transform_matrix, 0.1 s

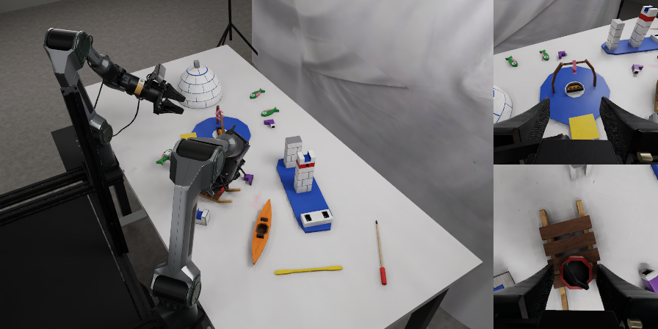R 265 24 38, -10 32 -94, 96 28 0, 54. L 287 326 144, 76 -42 -49, -48 -88 0, 63. Camera -127 -825 1009, 36 63 -69, 86 -50 0
right matrix: -0.266 0.959 -0.099 0.265 0.903 0.284 0.323 0.024 0.338 -0.003 -0.941 0.038; gripper: 0.054
left matrix: 0.434 -0.481 0.762 0.287 -0.234 -0.877 -0.420 0.326 0.870 0.004 -0.493 0.144; gripper: 0.063

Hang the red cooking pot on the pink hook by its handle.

right gripper: 0.052
left matrix: 0.434 -0.479 0.763 0.287 -0.232 -0.878 -0.419 0.326 0.870 0.005 -0.492 0.144; gripper: 0.064
